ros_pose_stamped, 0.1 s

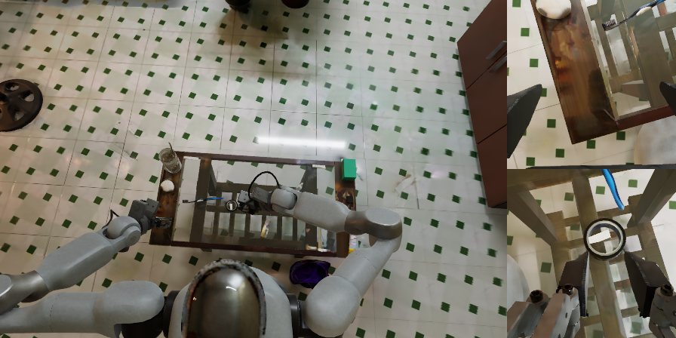R 409 19 80, 14 57 -81, 97 -24 -1, 32. L 332 327 173, 40 -12 -91, -29 -96 -1, 98. Camera 44 -40 1473, 36 0 -93, 3 -100 1
right_pose: {position: {x: 0.4094, y: 0.0191, z: 0.0796}, orientation: {x: -0.751, y: -0.584, z: -0.242, w: 0.193}}
right_gripper: {position: 0.0320}
left_pose: {position: {x: 0.3318, y: 0.3268, z: 0.1730}, orientation: {x: 0.966, y: -0.146, z: 0.212, w: 0.028}}
left_gripper: {position: 0.0979}

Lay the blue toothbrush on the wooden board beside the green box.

right_pose: {position: {x: 0.4294, y: 0.0767, z: 0.0787}, orientation: {x: -0.701, y: -0.637, z: -0.238, w: 0.216}}
right_gripper: {position: 0.0319}
left_gripper: {position: 0.0983}
